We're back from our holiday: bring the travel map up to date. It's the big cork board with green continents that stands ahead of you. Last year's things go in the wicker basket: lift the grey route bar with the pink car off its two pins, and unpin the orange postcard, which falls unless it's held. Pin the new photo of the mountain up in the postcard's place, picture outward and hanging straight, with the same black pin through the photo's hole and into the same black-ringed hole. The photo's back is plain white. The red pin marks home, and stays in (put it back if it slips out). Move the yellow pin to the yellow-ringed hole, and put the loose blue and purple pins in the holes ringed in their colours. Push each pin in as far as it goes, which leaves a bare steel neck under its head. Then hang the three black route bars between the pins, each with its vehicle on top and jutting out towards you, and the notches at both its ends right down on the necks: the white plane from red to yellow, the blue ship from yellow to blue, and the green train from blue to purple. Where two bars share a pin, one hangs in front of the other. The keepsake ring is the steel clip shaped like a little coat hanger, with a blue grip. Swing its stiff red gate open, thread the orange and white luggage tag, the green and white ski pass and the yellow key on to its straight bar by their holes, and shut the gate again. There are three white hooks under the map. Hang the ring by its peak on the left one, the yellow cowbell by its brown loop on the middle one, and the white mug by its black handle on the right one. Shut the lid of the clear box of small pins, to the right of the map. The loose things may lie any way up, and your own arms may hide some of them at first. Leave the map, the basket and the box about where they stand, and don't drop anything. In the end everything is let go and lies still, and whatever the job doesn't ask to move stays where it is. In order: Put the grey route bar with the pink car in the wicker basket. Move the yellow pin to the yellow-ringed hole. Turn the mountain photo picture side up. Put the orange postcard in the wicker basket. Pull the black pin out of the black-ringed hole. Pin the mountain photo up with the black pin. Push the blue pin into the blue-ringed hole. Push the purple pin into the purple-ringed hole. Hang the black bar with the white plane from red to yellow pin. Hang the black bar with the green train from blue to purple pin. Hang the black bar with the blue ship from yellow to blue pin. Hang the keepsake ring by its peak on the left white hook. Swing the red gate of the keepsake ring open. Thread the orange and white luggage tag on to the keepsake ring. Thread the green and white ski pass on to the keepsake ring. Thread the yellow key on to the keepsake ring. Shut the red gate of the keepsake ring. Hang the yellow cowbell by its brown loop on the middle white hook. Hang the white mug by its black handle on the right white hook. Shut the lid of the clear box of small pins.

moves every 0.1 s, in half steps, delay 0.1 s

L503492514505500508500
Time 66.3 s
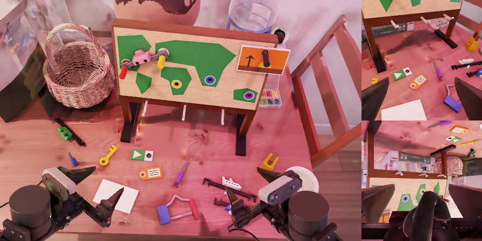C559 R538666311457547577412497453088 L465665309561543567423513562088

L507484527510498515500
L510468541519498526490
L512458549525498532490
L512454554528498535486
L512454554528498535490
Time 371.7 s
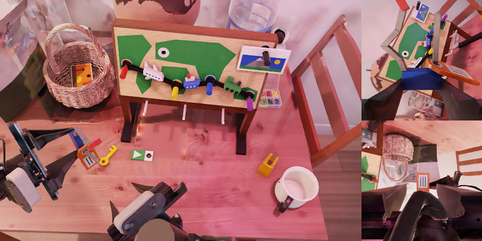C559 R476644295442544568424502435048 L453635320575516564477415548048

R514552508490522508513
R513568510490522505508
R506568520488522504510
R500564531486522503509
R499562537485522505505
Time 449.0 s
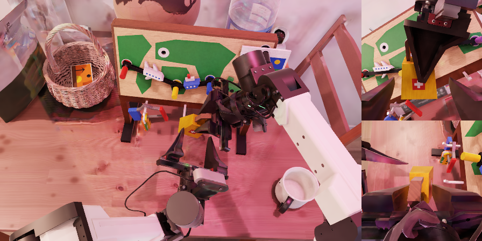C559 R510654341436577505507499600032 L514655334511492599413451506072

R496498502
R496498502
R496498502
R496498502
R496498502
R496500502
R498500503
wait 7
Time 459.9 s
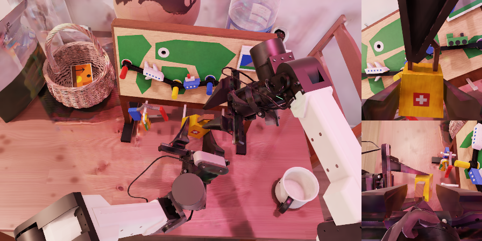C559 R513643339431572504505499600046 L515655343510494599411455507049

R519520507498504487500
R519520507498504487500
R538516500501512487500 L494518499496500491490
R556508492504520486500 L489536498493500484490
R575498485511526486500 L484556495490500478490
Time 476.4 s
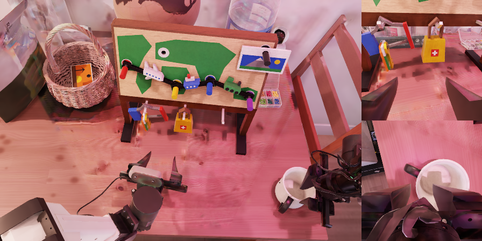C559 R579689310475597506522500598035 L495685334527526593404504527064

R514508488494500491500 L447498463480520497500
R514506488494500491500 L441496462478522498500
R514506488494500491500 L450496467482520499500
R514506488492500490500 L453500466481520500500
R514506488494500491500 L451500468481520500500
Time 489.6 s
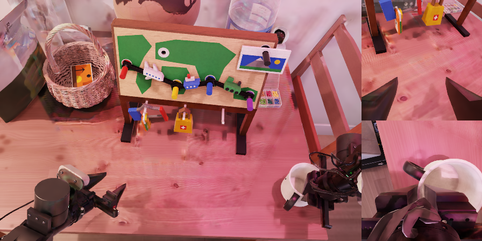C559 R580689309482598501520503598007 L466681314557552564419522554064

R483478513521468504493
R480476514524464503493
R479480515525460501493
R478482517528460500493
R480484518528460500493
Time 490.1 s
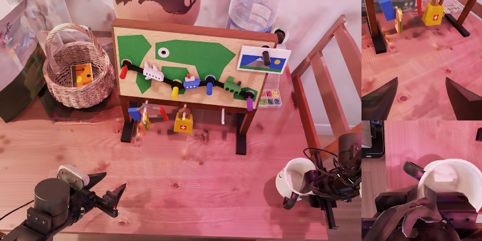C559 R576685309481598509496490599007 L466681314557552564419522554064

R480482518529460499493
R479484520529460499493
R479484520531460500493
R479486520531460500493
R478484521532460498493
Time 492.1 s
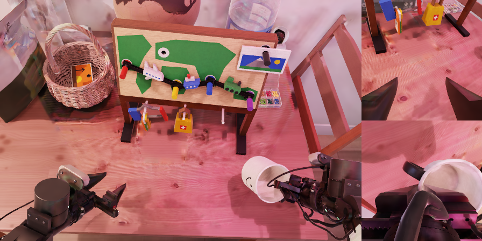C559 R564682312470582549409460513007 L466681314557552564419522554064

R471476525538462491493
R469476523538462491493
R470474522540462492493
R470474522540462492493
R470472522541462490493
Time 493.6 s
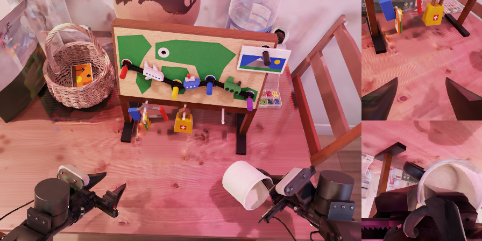C559 R555683319454557568424514436007 L466681314557552564419522554064

R471470517545466488493
R472468516545466488493
R470468515545466488493
R468470514543466487493
R471470513543468487493
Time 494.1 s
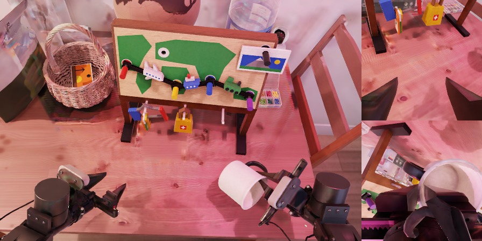C559 R552682322447547570442541429007 L466681314557552564419522554064

R471470513546468486493
R471472513546468486493
R471470513546470486493
R472470511546470486493
R472470511546470486493
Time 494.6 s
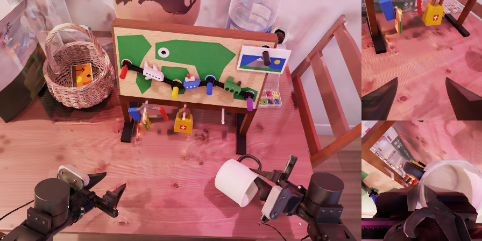C559 R549682325440538570463565434007 L466681314557552564419522554064

R472470511546472486493
R473470509546472486493
R480470506536478491493
R480472506535480493493
R477474507538478491493
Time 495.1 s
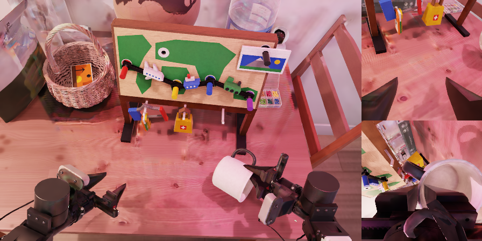C559 R546681328434530569481582446007 L466681314557552564419522554064

R478474505533480492493
R485470502524486498493
R488474497515490502493
R489476498511492505493
R489478498510492503493
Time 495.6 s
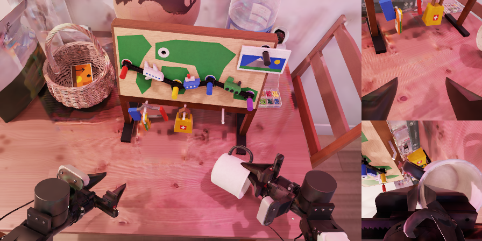C559 R544680329431526568490589456007 L466681314557552564419522554064

R489476498510492503493
R489476498510492503493
R489476498511492505493
R489476498511492505493
R489476498511492505493
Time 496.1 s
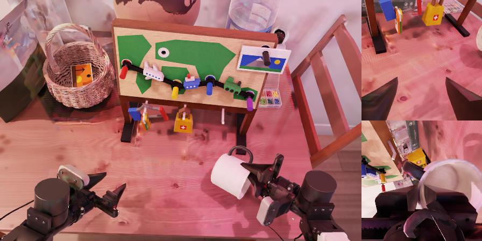C559 R544680329431526568490589456007 L466681314557552564419522554064

R490478497509492505493
R489478498509492505493
R489478498509492505493
R489478498510492503493
R491476499510492503493
R491476499510492503493
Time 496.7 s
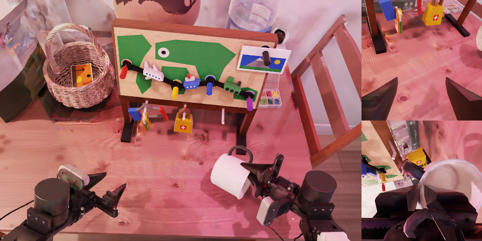C559 R544680329431526568490589456007 L466681314557552564419522554064

R489476498509492505493
R489476498510494506493
R491476499510494506493
R491476499510494503493
R491478499510494503493
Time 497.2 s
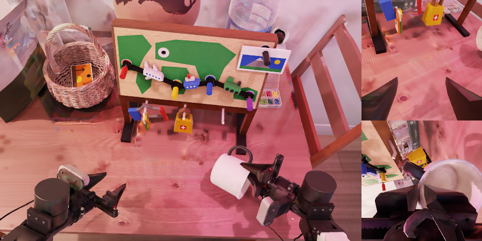C559 R544680329431525568490590457007 L466681314557552564419522554064

R491478499509494505493
R493476500510494503493
R493476500510494503493
R493478500510494503493
R493476500511494505493
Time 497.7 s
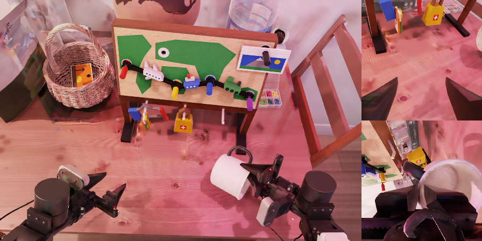C559 R544681329431526567490589456007 L466681314557552564419522554064

R488476504523488497493
R482476510537480490493
R478476510544476485493
R475472510549476485493
R475470510550476486493
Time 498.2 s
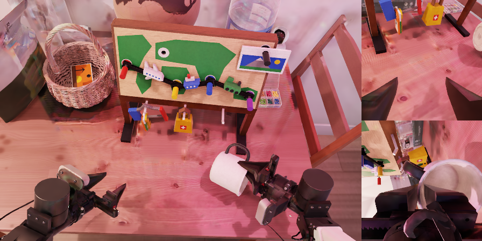C559 R542681331428522566501595469007 L466681314557552564419522554064

R477472512552476485493
R477472512550478483493
R478470513550478483493
R479472515552478485493
R479474515552480485493
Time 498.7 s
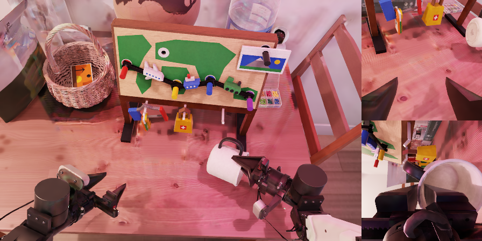C559 R539679335423515562515599496007 L466681314557552564419522554064

R482472515548482487493
R483472513542482488493
R487474511537484490493
R488478509533488492493
R491480511524490496493
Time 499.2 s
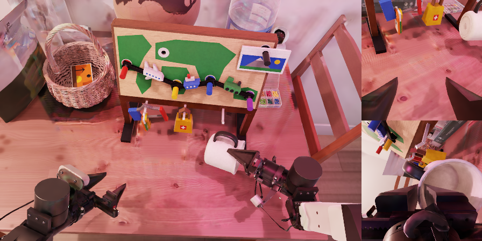C559 R536677340418508556526593525007 L466681314557552564419522554064

R494480513517492499493
R495480511513494501493
R497484510511494502493
R498482511511494502493
R497482512511494502493
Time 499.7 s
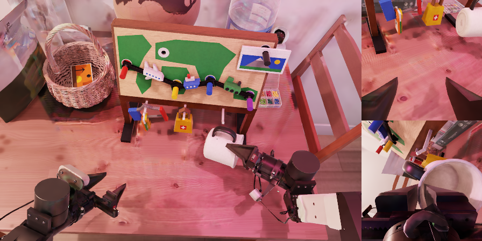C559 R535677344417507555527592530007 L466681314557552564419522554064

R498484511511496502493
R498484503509496501493
R497482498509496501493
R497484498509494501493
R497482498511494502493
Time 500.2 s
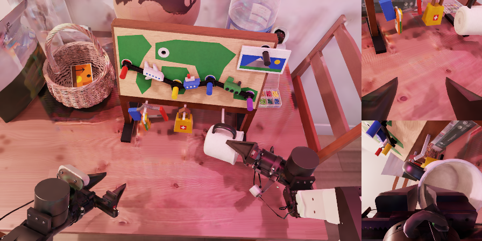C559 R535677346417507555527592530007 L466681314557552564419522554064

R498482496511496502493
R496482495511496502493
R496482495509496501493
R496482495509496501493
R496484495509496501493
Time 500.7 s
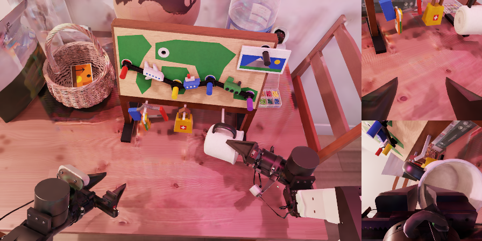C559 R536677346417507555527591530007 L466681314557552564419522554064

R497484498511496502493
R498482496511496502493
R498482496511496502493
R496482495509496501493
R496482495509496501493
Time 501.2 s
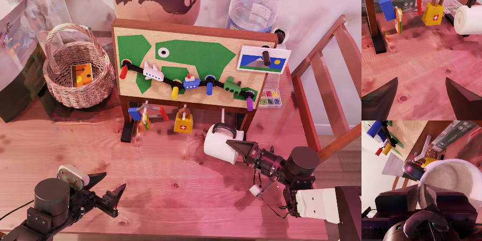C559 R536677346417507555527591530007 L466681314557552564419522554064

R496484495509496501493
R498484496509496501493
R498484496511496502493
R496484495511496502493
R496482495511496502493
R497484498508496502493
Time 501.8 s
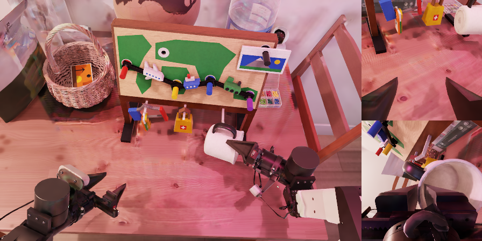C559 R536677346417506555527591531007 L466681314557552564419522554064

R497484498508496502493
R498484496508496502493
R496482495509496501493
R495482497509496501493
R497484498509496501493
R496484491509496501493
R496486484508496502493
R496486479506496501493
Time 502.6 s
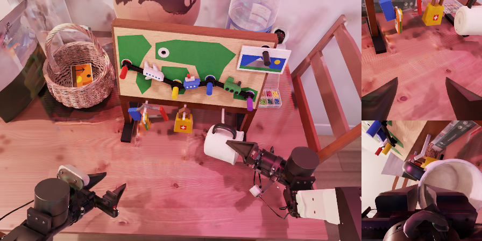C559 R536678346417507555527591530007 L466681314557552564419522554064

R496486479506496501493
R496486479506496501493
R496488479506496501493
R496482488511496502493
R493476496513496501493
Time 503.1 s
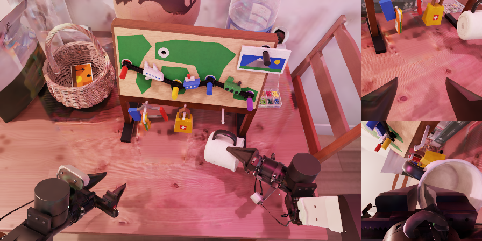C559 R536679342417508555527592528007 L466681314557552564419522554064

R493474503513496501493
R493474508513496501493
R495476511512496503493
R497482512511496502493
R498484508511496502493
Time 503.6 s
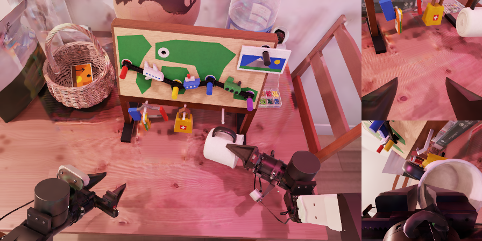C559 R535677344417507555527591530007 L466681314557552564419522554064

R498484508511496502493
R499484509509496501493
R499482506509496501493
R497484501509494501493
R497486498508494502493
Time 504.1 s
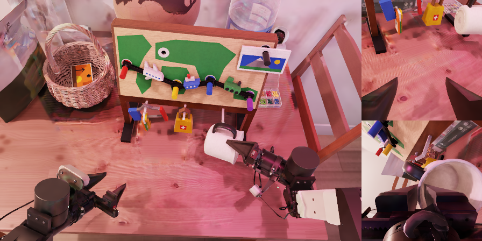C559 R536677346417507555527591530007 L466681314557552564419522554064

R496484495508494502493
R496482495511496502493
R496482495511496502493
R496482495511496502493
R496482495508496502493
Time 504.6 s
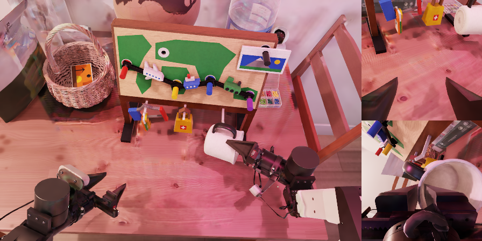C559 R536677346417507555527591531007 L466681314557552564419522554064

R496484495508496502493
R498484496508496502493
R496484495509496501493
R496484495509496501493
R498484496509496501493
R497482498509496501493
R496482495509496501493
R496482495511496502493
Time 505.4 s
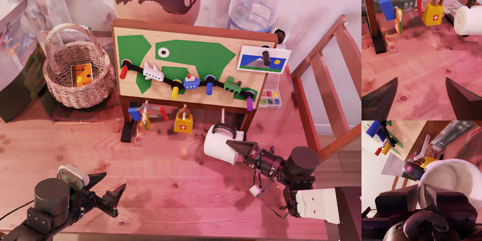C559 R536677346417507555527591530007 L466681314557552564419522554064

R497482498511496502493
R497482498511496502493
R497484498508496502493
R497482498508496502493
R498482496511496502493
R496482495509496501493
R496482495509496501493
R498484496509496501493
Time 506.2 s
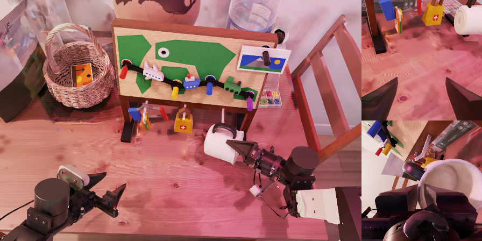C559 R536677346417507555527591530007 L466681314557552564419522554064

R497484498511496502493
R495484497511496502493
R496482495511496502493
R498482496508496502493
R498482496508496502493
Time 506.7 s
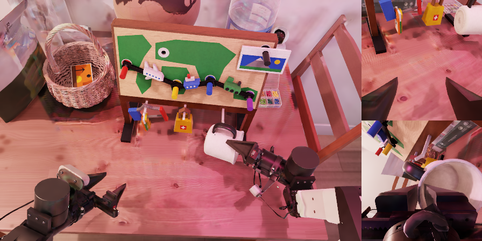C559 R536677346417507555527591531007 L466681314557552564419522554064

R496484495508496502493
R495482497512494500493
R495480497514494499493
R494480494514492499493
R492480493514492499493
R492480493517492499493
R493480496517492499493
R491478495517490499493
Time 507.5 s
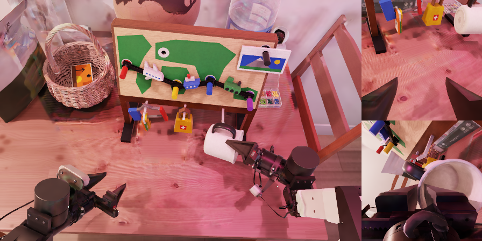C559 R535677346416506554528590534007 L466681314557552564419522554064

R492478493517490499493
R492480493517492499493
R494482494517492499493
R494480494517492499493
R492480493515492498493
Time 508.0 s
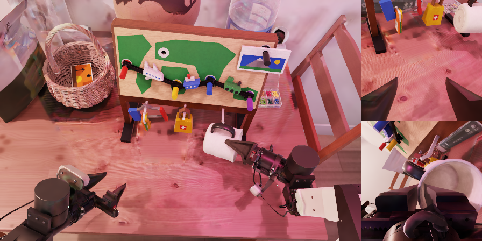C559 R534676346415505552529587539007 L466681314557552564419522554064

R495480501515492498493
R496482507513494498493
R497484505512494500493
R499488506509496501493
R499488509509496501493
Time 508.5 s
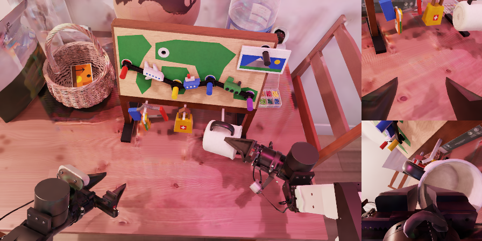C559 R534675347414504551529585543007 L466681314557552564419522554064

R499486509509496501493
R499488509508496502493
R499490509508494502493
R499488506509494501493
R499486506509496501493
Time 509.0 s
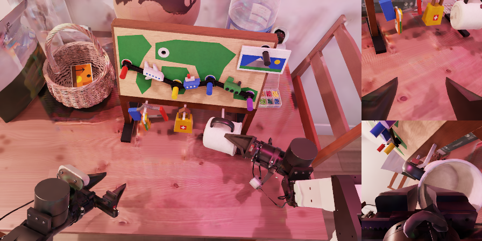C559 R534676351414504551529586542007 L466681314557552564419522554064

R498490508509496501493
R498492508509496501493
R499492506509496501493
R499492509511496502493
R500490507511496502493
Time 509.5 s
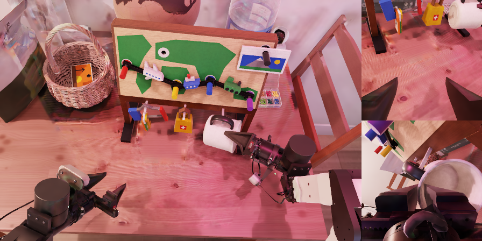C559 R535677353414505551529586542007 L466681314557552564419522554064

R499488506511494502493
R499486509509494501493
R498486508509496501493
R498490508509496501493
R499492509509496501493
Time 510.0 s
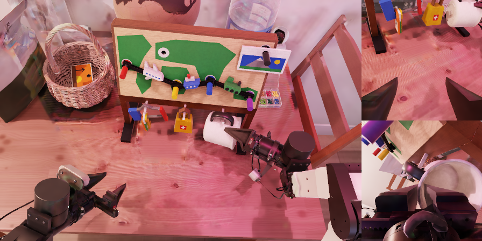C559 R535677356414504551529586543007 L466681314557552564419522554064

R499488506509496501493
R500492500509496501493
R499500497509496501493
R499500495509496501493
R497492493509494501493
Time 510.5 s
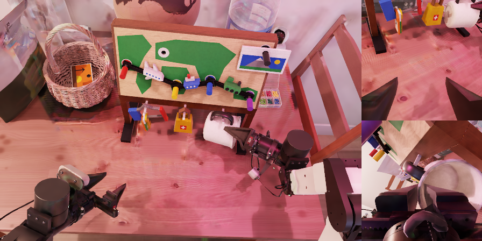C559 R535680358414504551529586542007 L466681314557552564419522554064

R498486496511494502493
R498486496511496502493
R498484496509496501493
R499484495509496501493
R499486495509496501493
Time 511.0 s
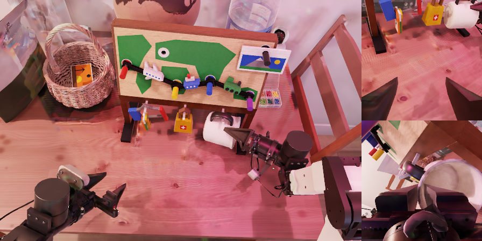C559 R535680358414504550529586542007 L466681314557552564419522554064

R498484496509496501493
R498484496509496501493
R498484496509496501493
R498484496509496501493
R498484496509496501493
R498484496509496501493
R498488496507498500493
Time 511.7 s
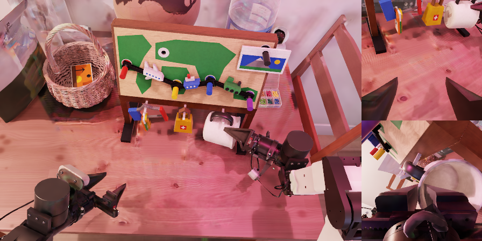C559 R535680358413503550528585544007 L466681314557552564419522554064

R499494497
hold
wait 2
R500502500
R500506500
R500510500
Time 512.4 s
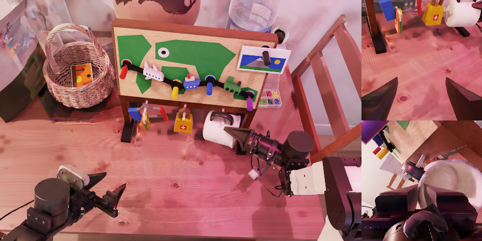C559 R535678357413502549528584547007 L466681314557552564419522554064

R500514500
R500510500
R500506500
R501504498
R501504498
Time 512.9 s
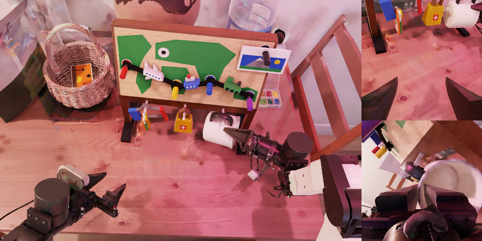C559 R535680357413502549528584547007 L466681314557552564419522554064

R500504500
hold
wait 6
R500500500500500500516
R500500500500500500516
R500502500499500502512
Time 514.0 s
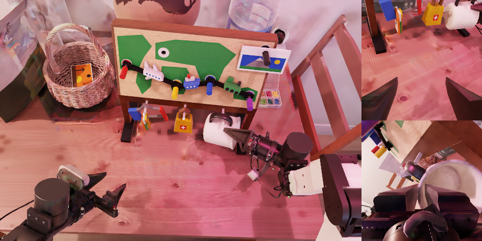C559 R535679358413501549528583548015 L466681314557552564419522554064

R499512497493500500500
R499512497493500500500
R500514496490500501500
R501512498490500501500
R501512498491502499500
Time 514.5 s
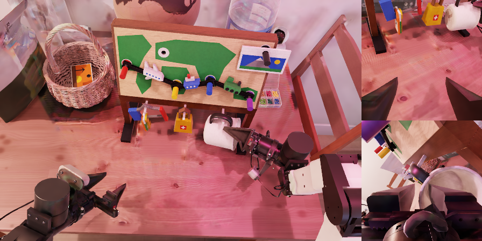C559 R535678358413500549528582550021 L466681314557552564419522554064

R501512498493502500500
R519512488493502500500
R534510479493502500500
R543506472493500500500
R541506471495500501500
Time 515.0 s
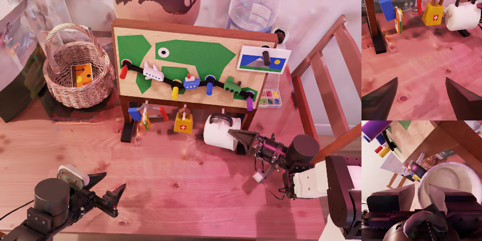C559 R539678355413501549528583549021 L466681314557552564419522554064

R540508477491502504500
R538506483490504505500
R540506496482510515500
R541508506475516522500
R540508515469522528500
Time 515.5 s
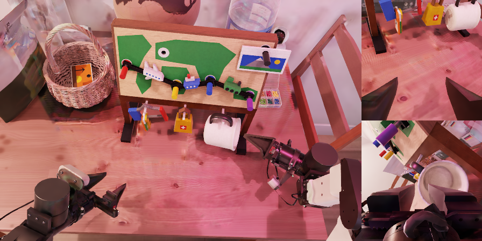C559 R548678352414499552527584546021 L466681314557552564419522554064

R540508522468526530500
R540508527467526531500
R537510527466526533500
R534510528466528533500
R536512529466528533500
